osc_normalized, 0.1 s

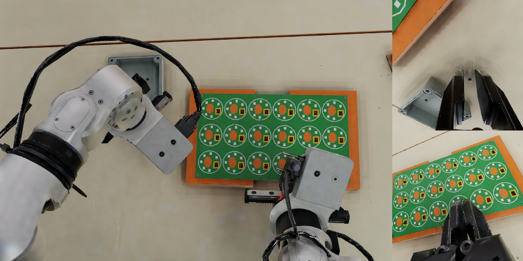R 287 -79 48, 77 -2 -64, -3 -100 0, 1. L 344 122 14, 1 -1 -100, -74 68 -2, 14. Camera 163 -12 690, 26 9 -96, 1 -100 -8

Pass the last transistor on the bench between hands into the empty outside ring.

[0.000, 0.000, 0.000, 0.000, 0.000, 0.000, 1.00, 0.004, -0.010, 0.007, -0.005, -0.007, -0.001, 0.65]
